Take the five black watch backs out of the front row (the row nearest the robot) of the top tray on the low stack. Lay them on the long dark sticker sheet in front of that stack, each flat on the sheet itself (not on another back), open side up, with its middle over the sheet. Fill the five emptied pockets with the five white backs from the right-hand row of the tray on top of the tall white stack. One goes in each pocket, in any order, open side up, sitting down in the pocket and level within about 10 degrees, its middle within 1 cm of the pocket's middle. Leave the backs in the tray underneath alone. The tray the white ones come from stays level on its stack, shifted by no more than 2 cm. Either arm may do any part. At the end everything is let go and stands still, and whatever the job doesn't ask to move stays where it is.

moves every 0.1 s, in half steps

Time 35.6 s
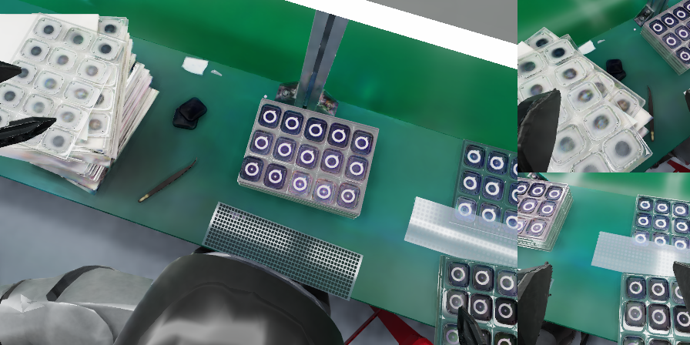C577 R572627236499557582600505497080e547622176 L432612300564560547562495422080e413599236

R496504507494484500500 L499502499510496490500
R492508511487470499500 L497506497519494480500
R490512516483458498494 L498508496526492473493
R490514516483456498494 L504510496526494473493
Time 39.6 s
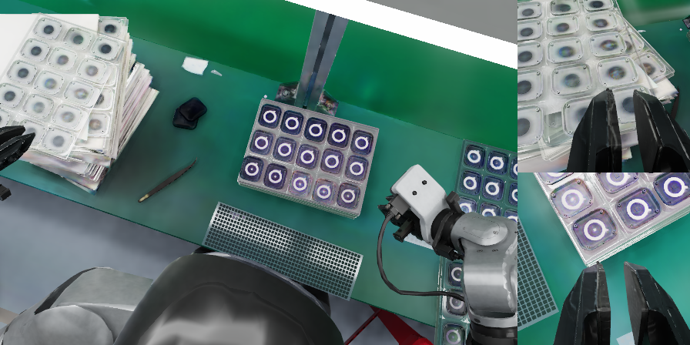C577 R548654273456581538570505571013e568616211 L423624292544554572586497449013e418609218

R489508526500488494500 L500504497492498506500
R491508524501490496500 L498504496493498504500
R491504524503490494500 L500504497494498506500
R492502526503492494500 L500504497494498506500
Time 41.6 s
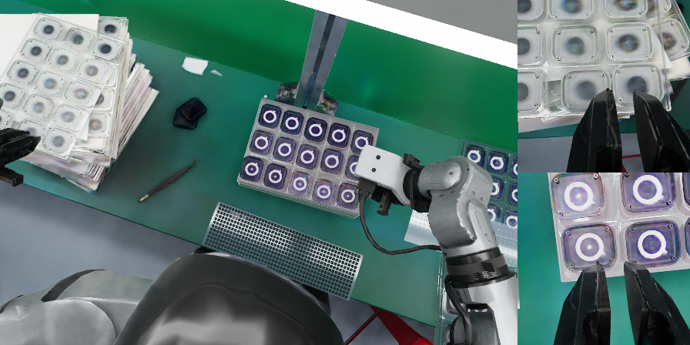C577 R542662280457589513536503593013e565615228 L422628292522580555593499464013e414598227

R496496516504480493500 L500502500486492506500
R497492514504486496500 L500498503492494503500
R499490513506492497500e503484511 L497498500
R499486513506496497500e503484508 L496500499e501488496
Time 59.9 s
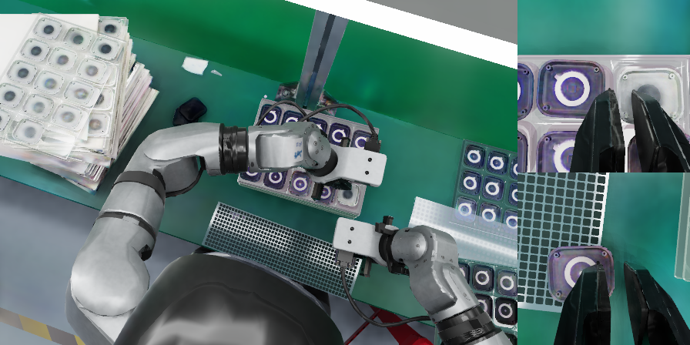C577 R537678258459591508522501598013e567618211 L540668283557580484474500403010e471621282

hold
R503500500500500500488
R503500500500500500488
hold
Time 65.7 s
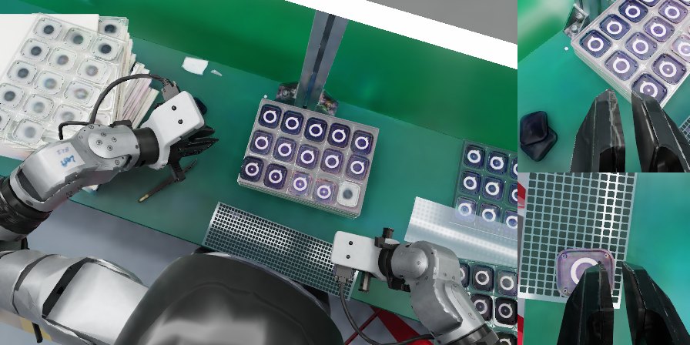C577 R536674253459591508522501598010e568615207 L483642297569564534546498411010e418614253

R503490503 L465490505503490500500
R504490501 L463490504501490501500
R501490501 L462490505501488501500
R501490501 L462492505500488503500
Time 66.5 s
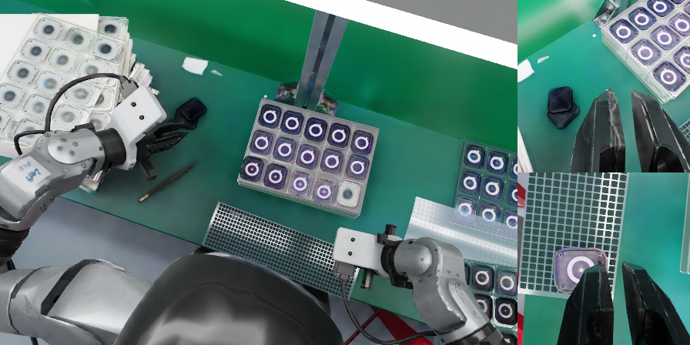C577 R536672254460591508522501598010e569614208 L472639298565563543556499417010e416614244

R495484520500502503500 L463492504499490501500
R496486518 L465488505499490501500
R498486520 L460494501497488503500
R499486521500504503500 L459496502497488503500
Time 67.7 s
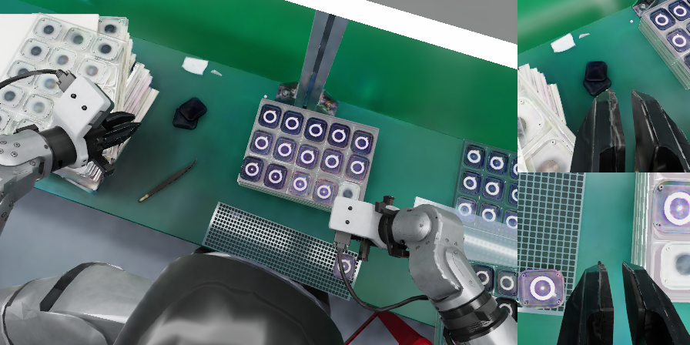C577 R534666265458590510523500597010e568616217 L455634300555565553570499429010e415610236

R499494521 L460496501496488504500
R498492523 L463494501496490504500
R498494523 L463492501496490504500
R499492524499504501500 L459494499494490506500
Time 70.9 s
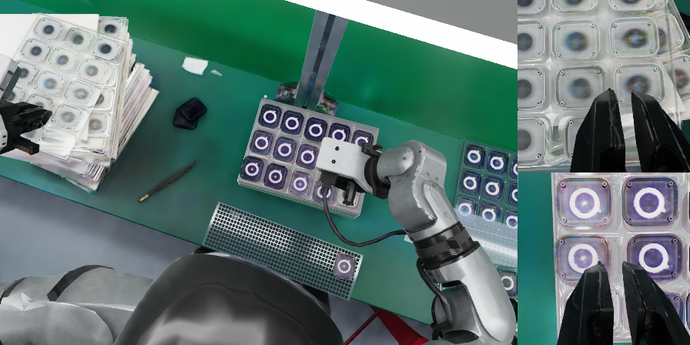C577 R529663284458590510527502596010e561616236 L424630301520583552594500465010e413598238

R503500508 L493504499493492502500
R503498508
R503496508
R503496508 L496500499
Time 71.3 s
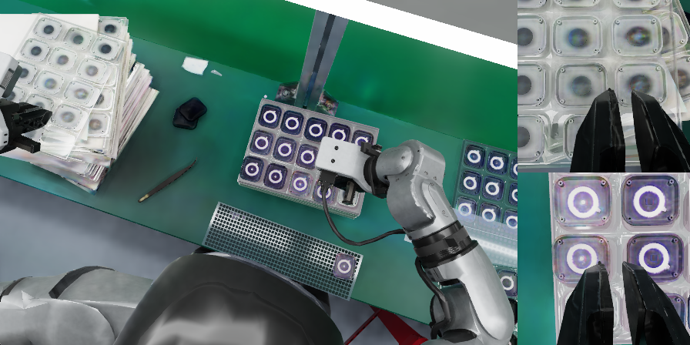C577 R530664284459591509527503596010e561616236 L424631301519583552594499466010e413596239

R502494507 L496500499
R502494507
R503494506
R502496504
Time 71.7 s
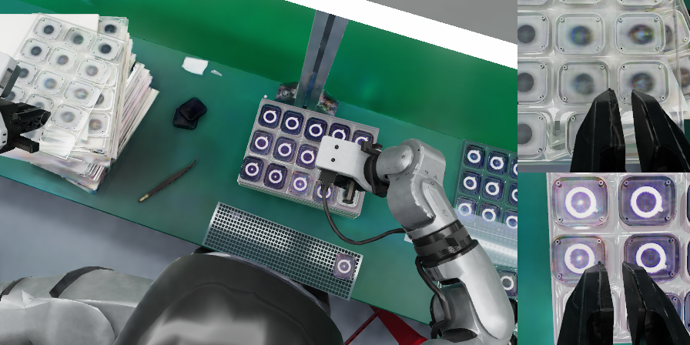C577 R530664285459591510527502596010e561616236 L424631301519584551594499467010e413596239

R502496504
hold
hold
hold
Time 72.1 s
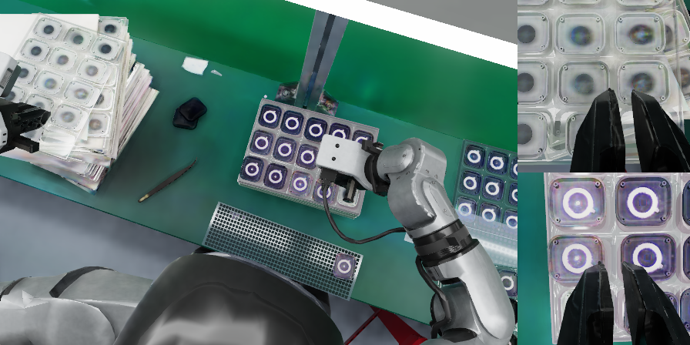C577 R530663285459591511528501596010e561616236 L424631301518584551594499467010e413596239

hold
R497506500 L501504501
R494510500 L502508504
R493512499 L503510506
R493514496 L504512507497498500500
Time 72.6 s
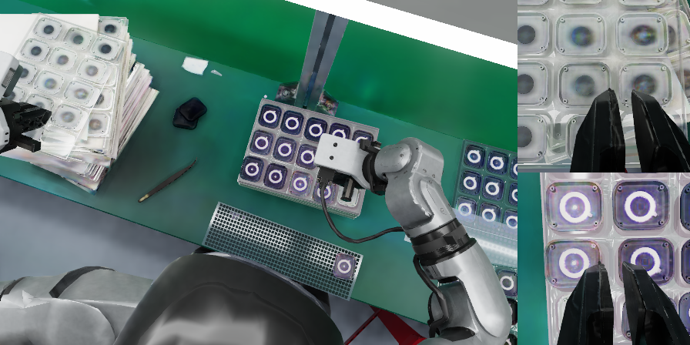C577 R529664286459590511528501596010e560616236 L424631302518584551594500467010e413595239

R494516494 L506510506e500484500
R494516494 L504512504e501482496
R494514494 L504508504
R493514496 L506502511506500497500
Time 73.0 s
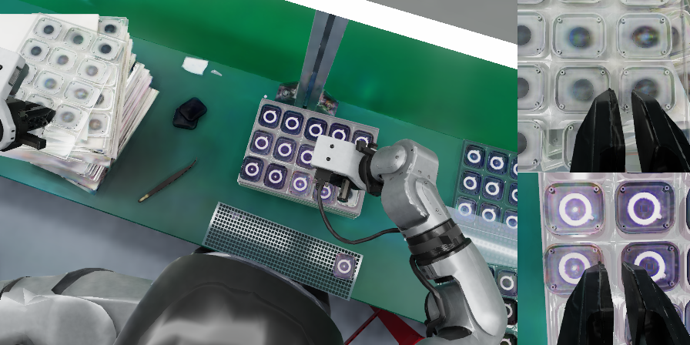C577 R528665286459590511528501596010e559617237 L424633303517585550595500468010e413593239

R494512494 L504506504
R497512494 L501508501
R497514494 L501510499
R497516494 L501510499
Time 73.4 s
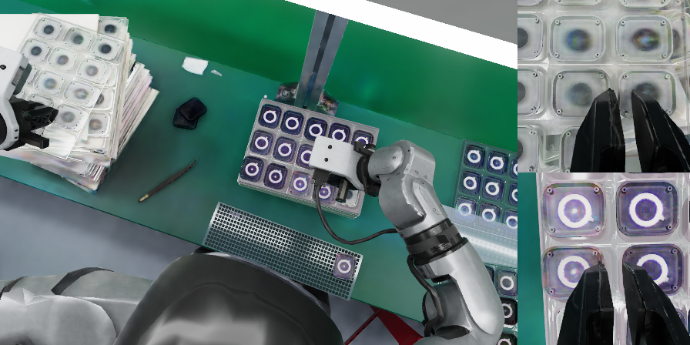C577 R528667286459591511528501596010e559618237 L424634303517584551595500468010e413594240

R497516494 L500512500e500494494
R498512496 L501510499e501492496
R497512494 L503510500
R498514493 L504508501
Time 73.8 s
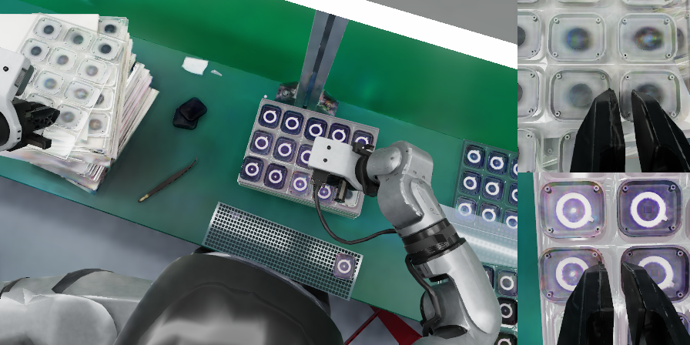C577 R528668286459590511528500596010e559618237 L424635304517584551595500468010e413593239

R498514493 L501508499
R498512493 L500506497
R498512493 L500504497
R498512493 L498504496
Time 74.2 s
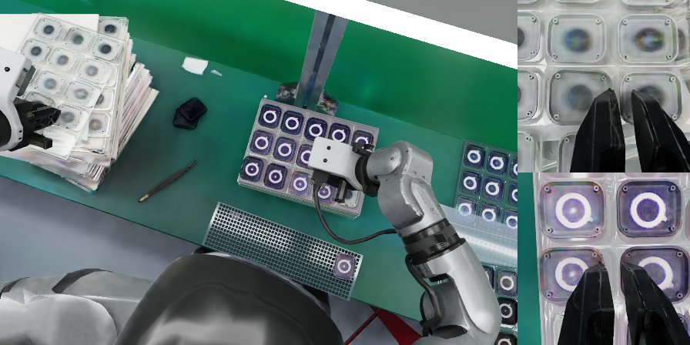C577 R528668286459590512527500596010e559618237 L424636304517584552595500468010e413593239

R498512493 L498504496
R498512493 L500504497
R498512493
R498512493
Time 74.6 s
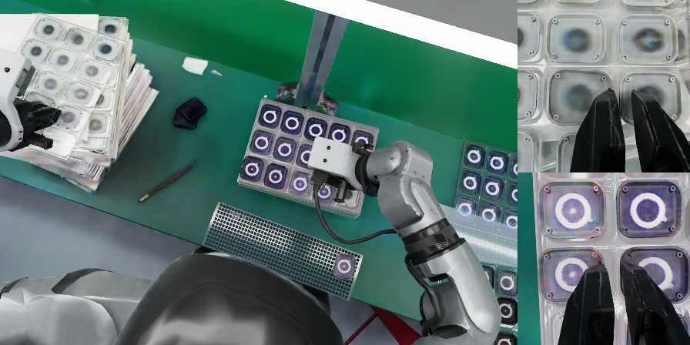C577 R527668286459590512527500596010e559618237 L425636304518584552595500468010e413593239

R498510493
R500510492
R500510492
R498510493
R498510493
R498510493
R500502492
R500494492
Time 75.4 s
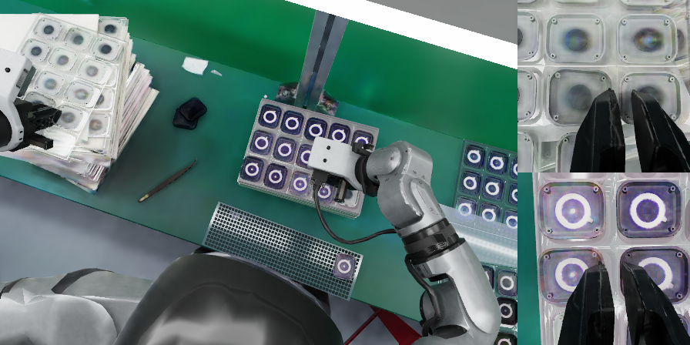C577 R527668286459590512528500596010e559618237 L425636304518584552595500468010e413593239

R500492492
R498490493
R496492496
R497494497
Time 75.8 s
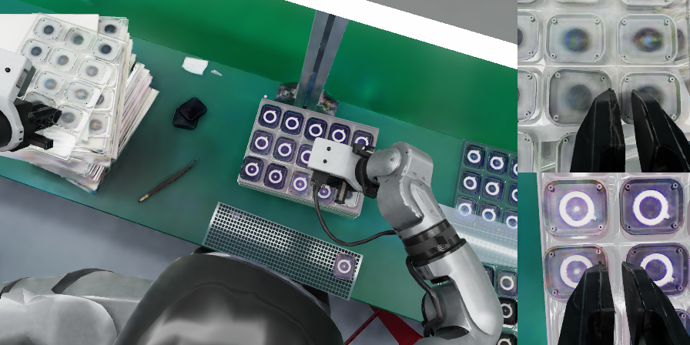C577 R528667285460591511528501596010e559618236 L425636304518584552595500468010e413593239

R499496499
R497498500
R497502500
R497504500
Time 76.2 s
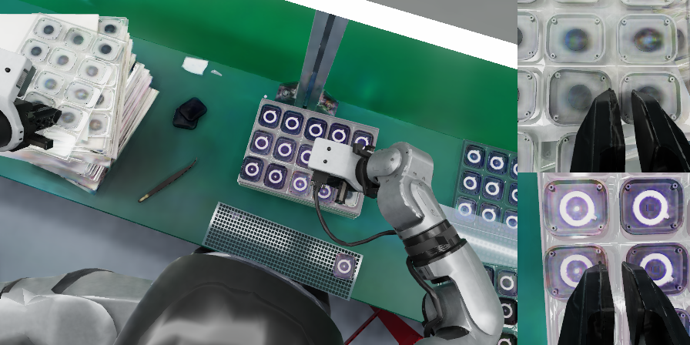C577 R528667285460591511528500596010e559618236 L425636304518584552595500468010e413593239

R497506500
R499508499
R499510499
R498510496
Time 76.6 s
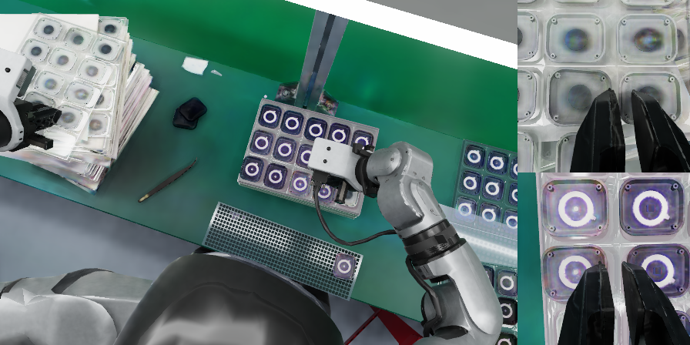C577 R528668286459591511528501596010e559618237 L425636304518584552595500468010e413593239

R498510496
R498510496
R500508497
R498508496
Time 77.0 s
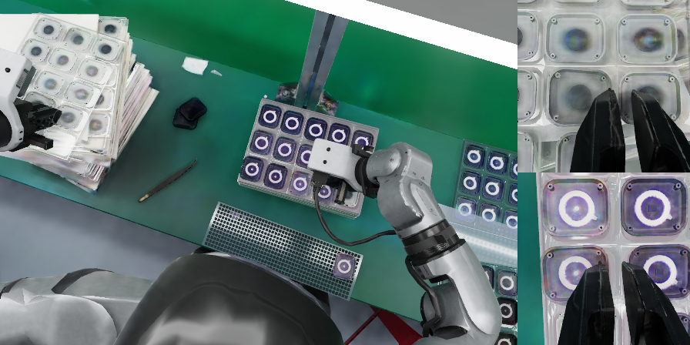C577 R528668286459591511527501596010e559618236 L425636304518584552595500468010e413593239

R498506496
R498506496
R498508496
R498506496
R499506499
R499506499
R498506496
R498506496
R498506496
R499506499
R500506497
R498506496499502499491 L500500500500500500491
R498506496499502499491 L500500500500500500491
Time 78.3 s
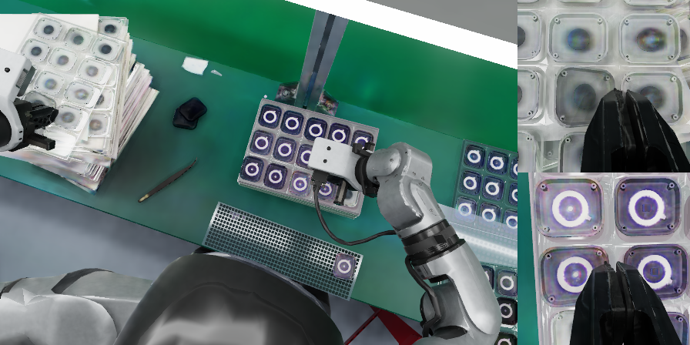C577 R528668286460591513528499596002e559618236 L424636304517584552595500469003e413593239

R498506493
R497506492
R497504492
R497504492
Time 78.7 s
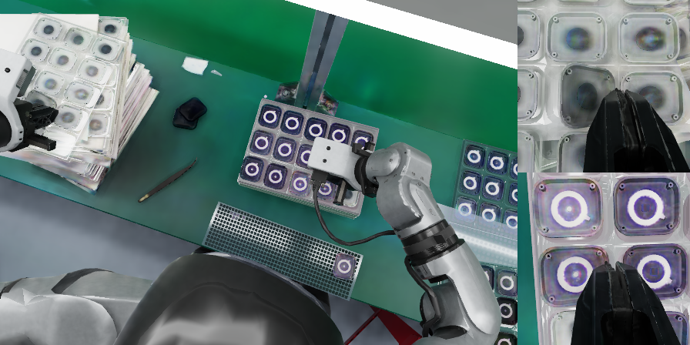C577 R528668287460591513529499596002e559618236 L424636304517584551595500469002e413593239

R498498493 L500492500
R498492493 L500486500
R497484492 L500478500
R498476496 L503472506
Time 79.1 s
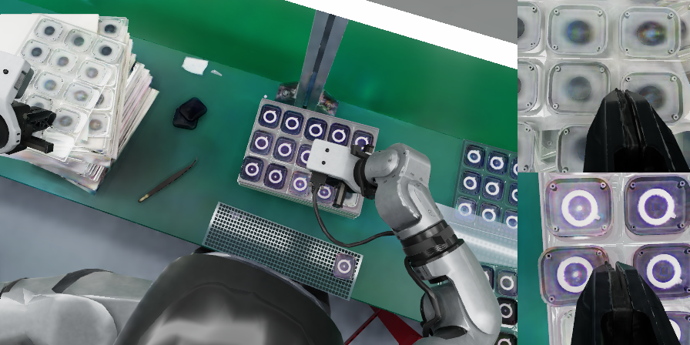C577 R527668285460591511528501596002e559618236 L424636302516586549595500469002e413593239

R502468504 L504466510
R500464508 L505462513507502498500
R500468508 L512466514518512493500
R500474506 L517470514529520489500
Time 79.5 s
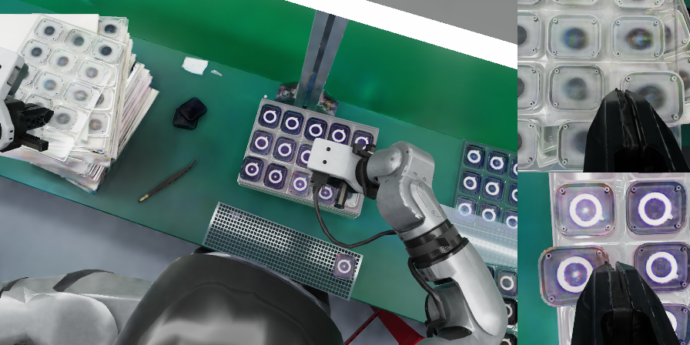C577 R528665284461591510528502596002e560617236 L425632302520584551594498467002e413592239

R500480503504498501500 L524476518532520492500
R500482503 L536484515523518497500
R499484501 L541486515517514497500
R500486500 L540488513513510495500
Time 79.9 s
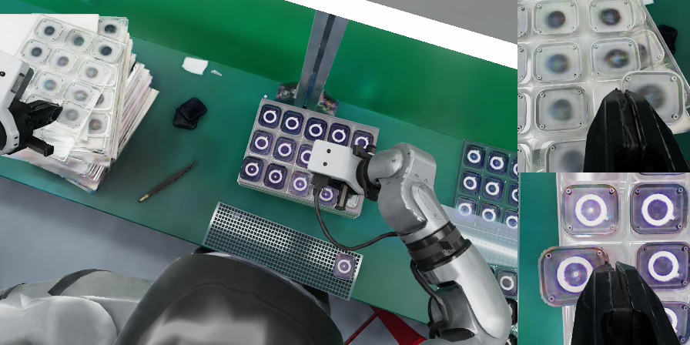C577 R527664283460591509527502596002e560616236 L430630303527577557591499458002e413595235

R500486497 L540488513513508495500
R501486499 L540488513513510495500
R500486500 L543488510514510494500
R500488500 L537488511514510494500
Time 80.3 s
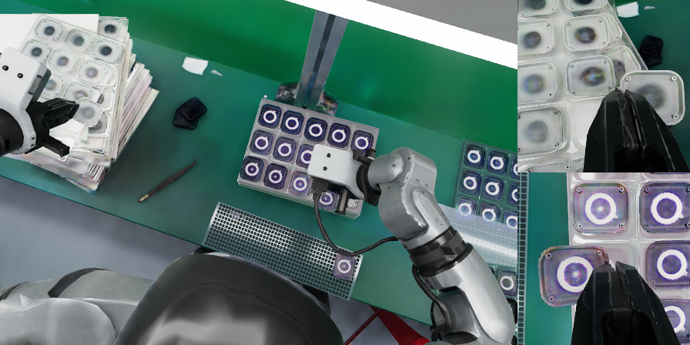C577 R527664281460591509527502596002e561617235 L436630304532574559589498454002e413596236

R500488500 L537490511514508494500
R501488499 L537494511513508495500
R501488499 L540494510513510495500
R501490499 L540496508511510494500
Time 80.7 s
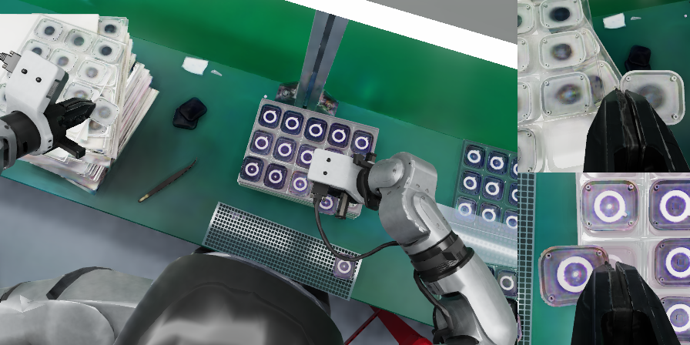C577 R527664280460591509527503596002e562617233 L441630304536571560586499450002e413598236

R500490500 L540494508513510493500
R500490500 L541494509513510493500
R500488500 L541494509514508494500
R501488499 L538494509511508494500
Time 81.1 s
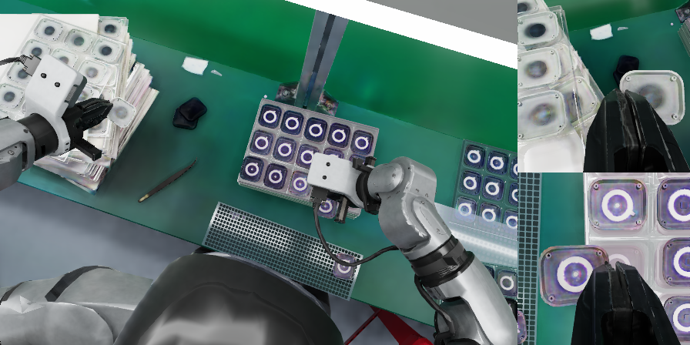C577 R527664278460591509527503596002e562617233 L446631305540568561584499446002e413600236

R501490499 L540496508513510493500
R501490499 L537498508511510494500
R500490500 L540498508513510493500
R500490500504498501500 L537498508513510495500
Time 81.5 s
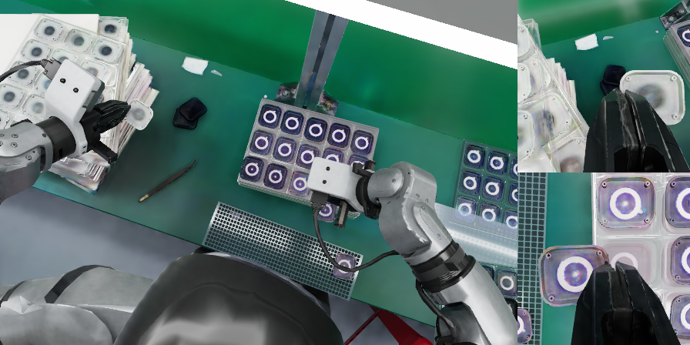C577 R527664277460591509527503596002e563617231 L452632305546564561581497442002e413602237

R501490499 L540498508513510495500
R501492499 L540500508513510495500
R501490499 L540498508511510494500
R500490500 L537498508511510494500
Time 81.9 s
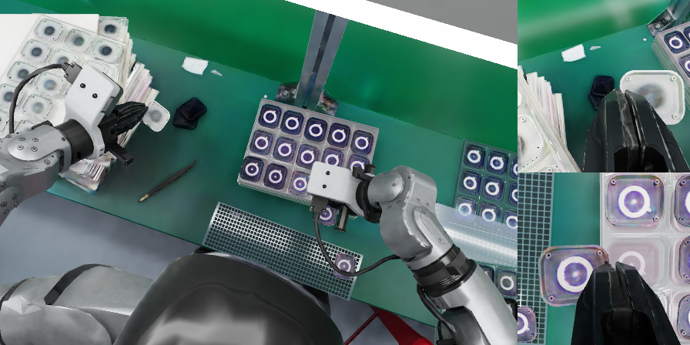C577 R527664275460591508526503597002e563617230 L459634305552560561578497437002e413604238

R501490499 L536498506511510494500
R501492499 L538500506511512494500
R501492499 L540500505510512496500e502496516
R500492500 L540500505510512496500e500494517
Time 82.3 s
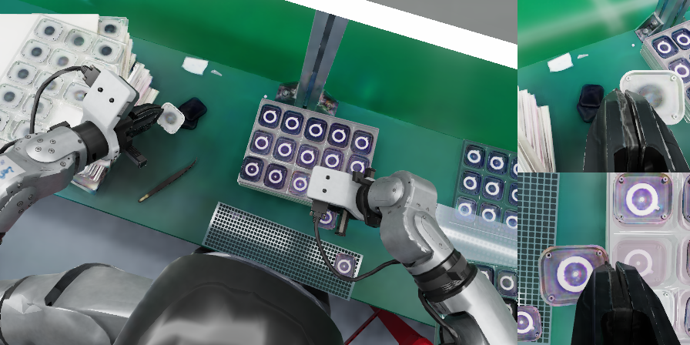C577 R527665274460591508526503597002e564618229 L464636305556558559574497433002e414604240

R501492499 L541500503510512496500
R501492499 L540498505511512494500
R501492499 L541500503511512494500
R501492499 L538500503511510494500
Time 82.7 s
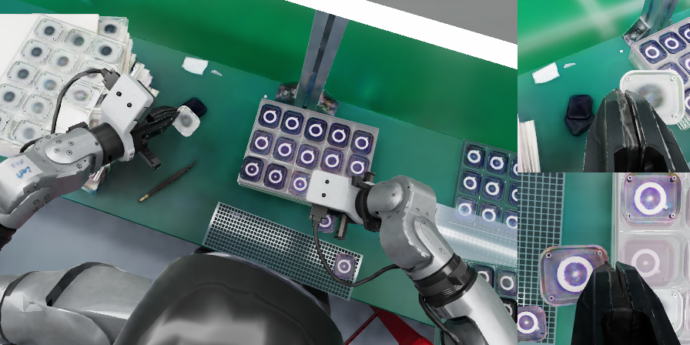C577 R526665272459591508526503597002e564618228 L470638305561555557570497428002e414605243

R503492500 L540500502508512494500
R503492500 L540500502507514496500
R501492499 L540502502507514496500
R503492497 L537504502506512497500
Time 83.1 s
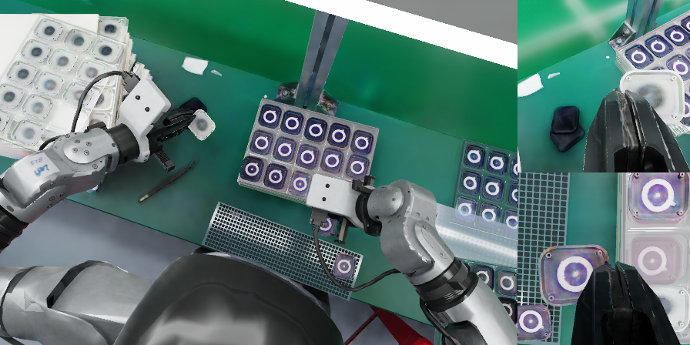C577 R527665271459591508526503597002e564618227 L475640304565553554565497424002e414605246

R501492499 L537504502506512497500
R501492499 L537502502506512497500
R500494497 L537502502507512496500
R501494499 L535502501507510496500
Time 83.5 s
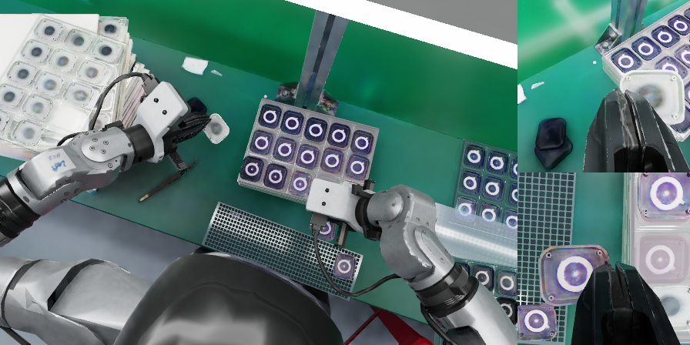C577 R526666269459591508526503597002e565618225 L481642304569553549559497420002e415606250

R501494499 L534504499506510497500
R501494499503498500500 L535504498504512498500
R503494497 L535506498503512500500
R503494497 L535506498503512500500
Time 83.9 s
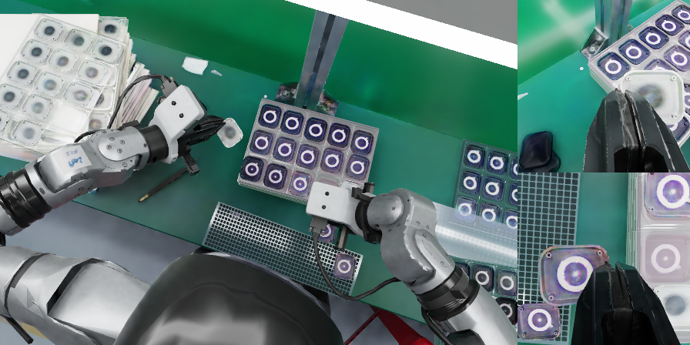C577 R526666268459591508525502597001e565618225 L486644303572552545554497416002e417606255

R501496496 L534508496503512500500
R501494496 L534508496503512500500
R501494496 L534510496504512501500
R503494497 L531508496503512500500
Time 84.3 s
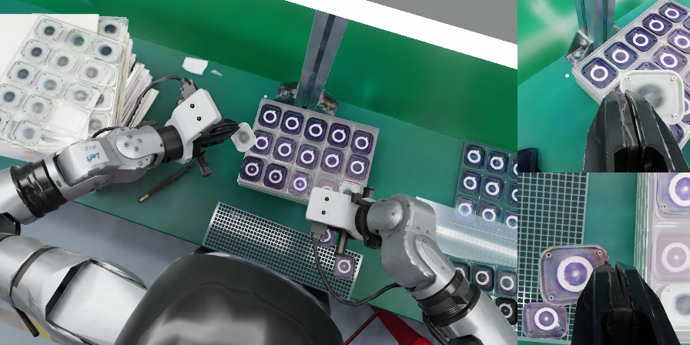C577 R526666266459591508524503597001e565618223 L492647302575553539548497412002e420609259

R501496499 L531510496501512501500
R501496499 L532508495501512501500
R501496499 L535508492502512504500
R503496497 L534508491502512504500
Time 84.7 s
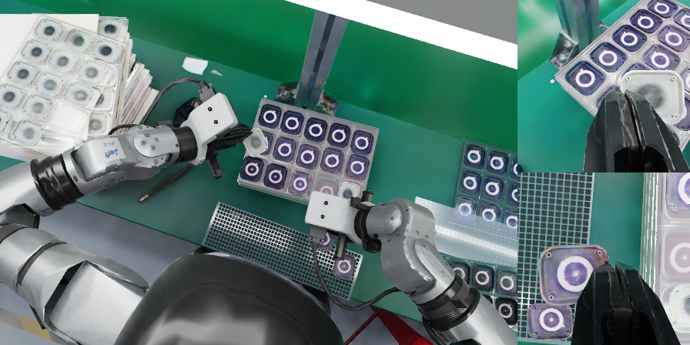C577 R526667265459591508524503597001e565619222 L496650301576555535543497410002e422613262

R503496497 L532508492502512504500
R503496497 L532508495503512503500
R503496497 L532506495503512503500
R504496498 L532504495504510501500
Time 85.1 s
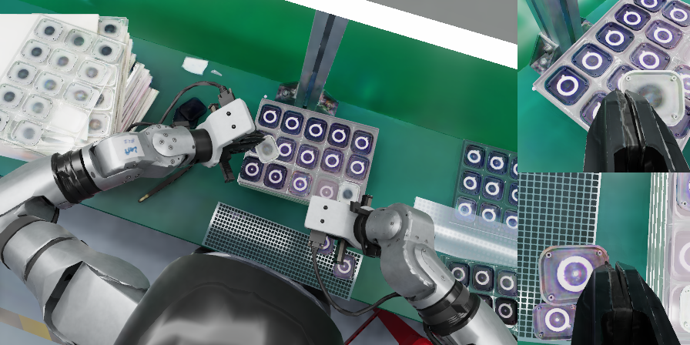C577 R526667263459591507525503597001e566619221 L502653299577558528536497407002e426617266

R504496498 L532502495503510503500
R503496500 L532502495503510503500
R501496499 L534502494503512503500
R504498498506498500500 L534502494503512503500
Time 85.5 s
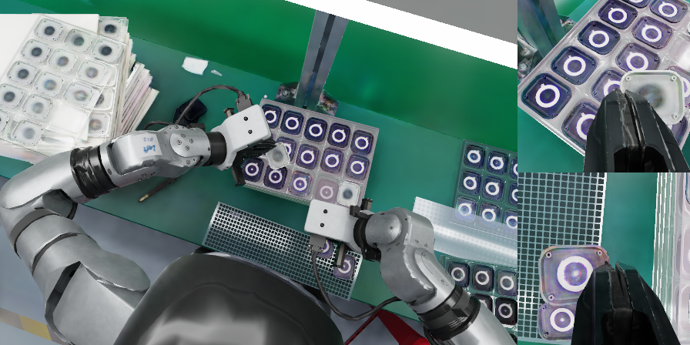C577 R526668262458591507525504597001e566619219 L507656297576561523531497405001e430620269

R504498498 L534500494506512503500
R504498498 L534500494506512503500
R503496500 L534502494504512501500
R503496500 L535500495504510501500
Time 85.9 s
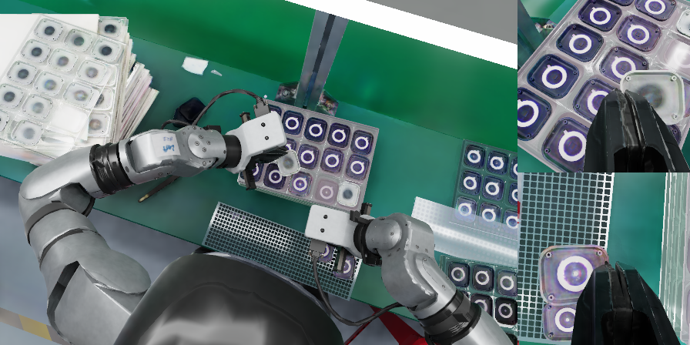C577 R526669261458590507524503597001e566619218 L511658295576563518525497403001e434622271

R503496500 L534498494504510501500
R503498500 L534496491506510503500
R504500498 L534496491506510503500
R504500498 L534496491504510501500
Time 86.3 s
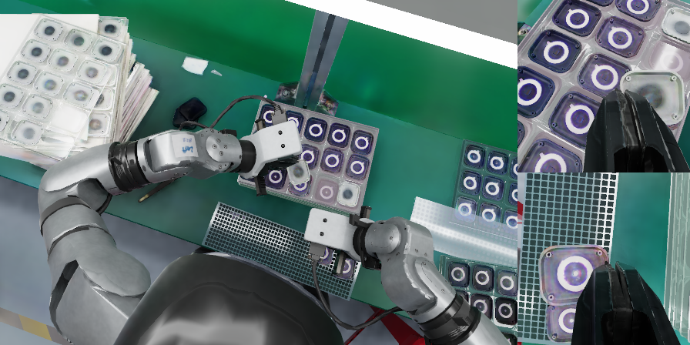C577 R526669259458590508524503597001e566619217 L516661291574566512519496402001e440625274

R504498498 L532496495504510501500
R503498500 L530494495506510500500
R503498500 L530492495506510500500
R503498500 L528490497506508500500
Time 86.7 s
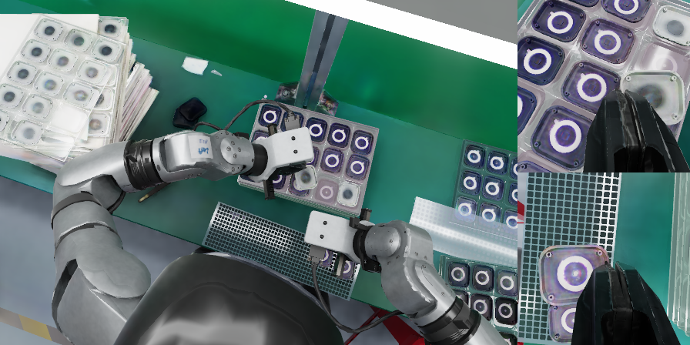C577 R526670259458590508524503597001e566619216 L519663290572568509515497401001e444626275

R503498500 L527488498507508498500
R503498500 L524488498507506498500
L521486501507506496500
R503498500 L521484501506512500500
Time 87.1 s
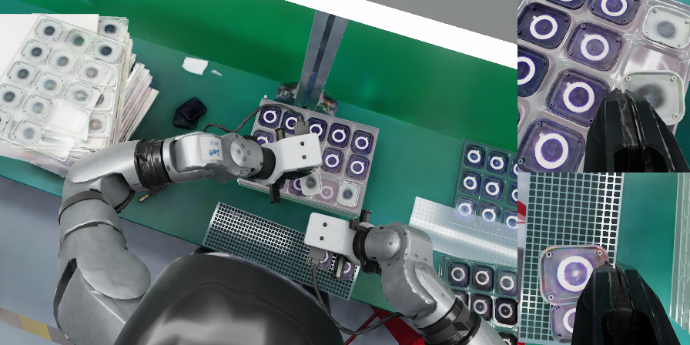C577 R526670258458590508524502597001e566619215 L522664288571570506511497401002e447626276

R503500500 L523482502506518503500
R503500497 L523482500506522506500
R503498500503498497500 L520488500504520504500
R503498500 L517488500504518504500
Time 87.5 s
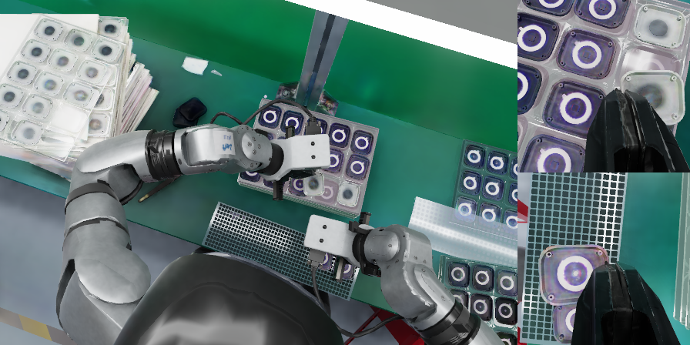C577 R526671257458590508524502597001e566619215 L524664287567574498501497400002e450624279

R503498500 L518486501506518503500
R504498501 L520484500506518503500
R503498500 L520484500507520501500
R503498500503498500500 L518484501507518501500
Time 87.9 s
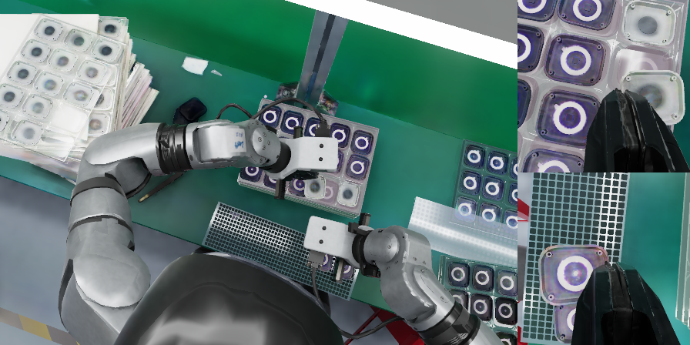C577 R526671257458591508524502597001e566619214 L525665286563577492491496400001e454622282

R503498500 L520484502507518501500
R503500500 L521482501507520501500
R504500501 L521482501507520501500
R504500501 L521484501508520500500
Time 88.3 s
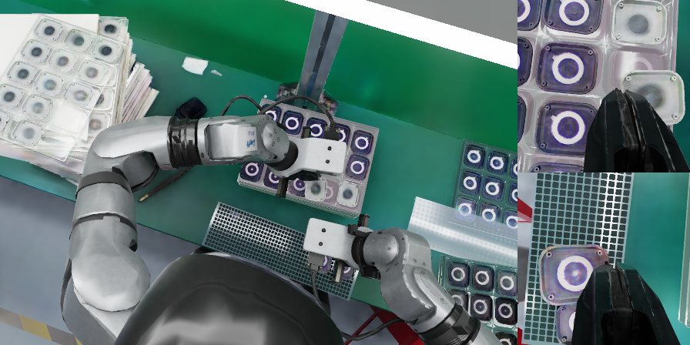C577 R525671256458590508523502597001e566620214 L526665285558580486481496402002e457619283

R506500500503498497500 L521484501507520498500
R506500500 L518482504506514497500
R504498501 L516480507507508496500
R503498503 L516478507507504493500
